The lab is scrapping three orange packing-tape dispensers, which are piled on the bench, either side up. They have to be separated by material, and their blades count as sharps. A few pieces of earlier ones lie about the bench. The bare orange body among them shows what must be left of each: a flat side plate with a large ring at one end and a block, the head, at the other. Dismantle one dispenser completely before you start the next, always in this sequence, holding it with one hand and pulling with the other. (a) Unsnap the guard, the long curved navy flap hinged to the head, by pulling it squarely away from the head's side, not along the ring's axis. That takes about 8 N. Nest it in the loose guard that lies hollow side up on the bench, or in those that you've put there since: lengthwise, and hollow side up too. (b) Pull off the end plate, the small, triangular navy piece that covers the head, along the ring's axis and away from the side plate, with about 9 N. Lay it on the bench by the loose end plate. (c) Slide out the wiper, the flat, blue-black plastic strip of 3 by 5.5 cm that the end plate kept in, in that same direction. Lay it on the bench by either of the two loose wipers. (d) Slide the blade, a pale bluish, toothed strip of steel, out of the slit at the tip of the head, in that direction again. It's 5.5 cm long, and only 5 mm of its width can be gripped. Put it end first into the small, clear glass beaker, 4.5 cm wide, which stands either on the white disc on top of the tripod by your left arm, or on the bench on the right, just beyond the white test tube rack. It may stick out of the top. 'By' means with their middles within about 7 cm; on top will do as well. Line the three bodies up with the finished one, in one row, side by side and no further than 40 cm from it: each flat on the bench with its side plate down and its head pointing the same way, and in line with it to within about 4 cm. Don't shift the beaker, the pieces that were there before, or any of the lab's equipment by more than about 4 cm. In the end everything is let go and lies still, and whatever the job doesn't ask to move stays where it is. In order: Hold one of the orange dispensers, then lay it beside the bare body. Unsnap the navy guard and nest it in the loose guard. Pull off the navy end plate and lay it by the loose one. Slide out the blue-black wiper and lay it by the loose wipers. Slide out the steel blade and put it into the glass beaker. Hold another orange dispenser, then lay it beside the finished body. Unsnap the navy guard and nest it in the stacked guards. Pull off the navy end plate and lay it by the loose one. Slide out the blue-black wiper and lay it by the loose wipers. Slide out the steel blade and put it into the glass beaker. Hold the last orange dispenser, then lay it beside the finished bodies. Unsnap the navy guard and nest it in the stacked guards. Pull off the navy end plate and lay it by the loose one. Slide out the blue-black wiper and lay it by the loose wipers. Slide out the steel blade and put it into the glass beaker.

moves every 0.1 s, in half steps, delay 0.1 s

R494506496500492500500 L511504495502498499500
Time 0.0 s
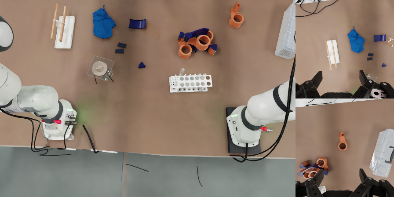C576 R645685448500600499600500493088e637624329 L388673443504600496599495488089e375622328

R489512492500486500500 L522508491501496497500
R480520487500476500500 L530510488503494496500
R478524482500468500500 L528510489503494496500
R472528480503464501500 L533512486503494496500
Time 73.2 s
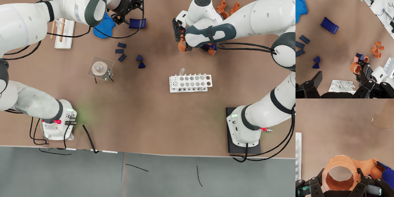C576 R553764401493600497491502600078e616627328 L486707404546586521575450542089e384617303

R458462519482524522490
R453460517482524522490
R457462517482524522490
R459462516478524520490
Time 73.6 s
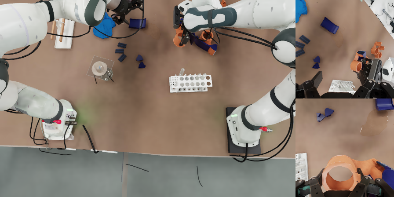C576 R545757405477596488509514599078e617628332 L486707404546586521575450542089e384617303

R455462518478524520490
R454462520478524520490
R455462518478524518490
R455460518476522519490
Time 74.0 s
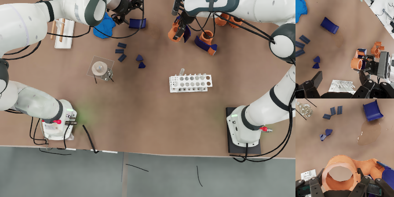C576 R535749410460589478526534590078e618631337 L486707404546586521575450542089e384617303

R456458519476522519490
R456460519475522517490
R455460518474520515490
R453458519472520516490
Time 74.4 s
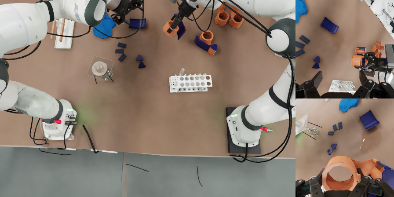C576 R526743414446579470535554577078e618636343 L486707404546586521575450542089e384617303

R456458519472520516490
R458458519472518516490 L525508506
R455456518471516514490 L551516508
R460460518473514513490 L571522514
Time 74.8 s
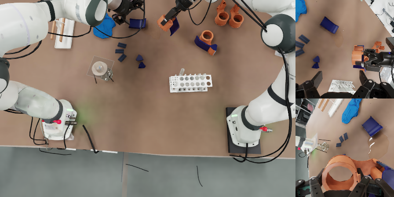C576 R518737417435567464539569561078e618640348 L491708404546586521576450542089e386618307

R466464517477512511490 L570522515
R472468511480510510490 L563516514
R470466511480510510490 L562518512
R469466513478510511490 L564522513
